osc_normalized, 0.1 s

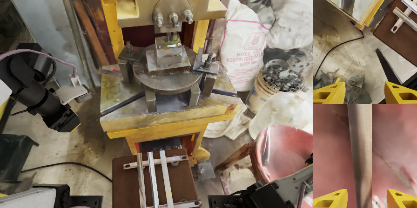R 156 -675 556, -10 -16 -98, -82 -54 17, 39. L 213 244 896, 14 -14 -98, -71 -70 0, 39. Camera -59 -19 1347, 58 2 -81, 0 -100 -2

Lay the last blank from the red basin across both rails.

[-0.003, 0.004, -0.007, 0.004, 0.002, -0.001, 0.14, 0.000, 0.000, 0.000, 0.000, 0.000, 0.000, 0.14]
